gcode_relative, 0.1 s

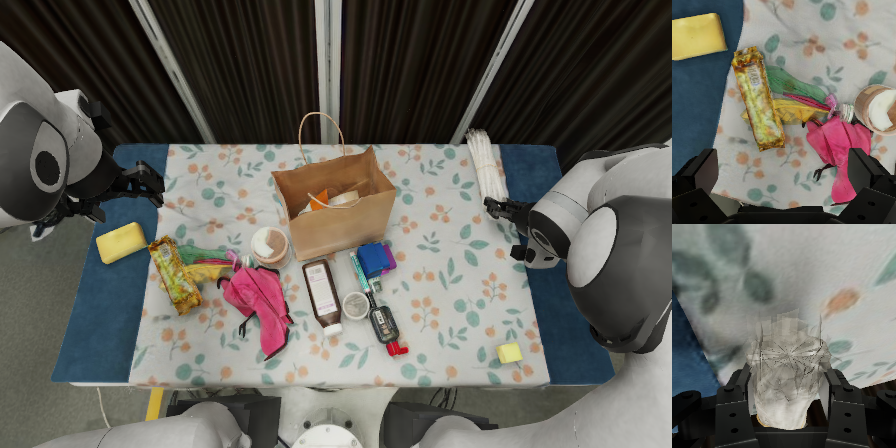R 539 -377 36, 66 29 -69, -14 96 26, 40. L 363 337 311, 0 0 -100, 34 -94 0, 85. Camera 115 -19 878, 38 3 -92, 5 -100 -1

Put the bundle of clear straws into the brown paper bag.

T1 G91 G1 X0.0 Y0.0 Z0.0 A0.0 B0.0 C0.0 S25.0
T2 G91 G1 X0.0 Y0.0 Z0.0 A0.0 B0.0 C0.0 S85.0
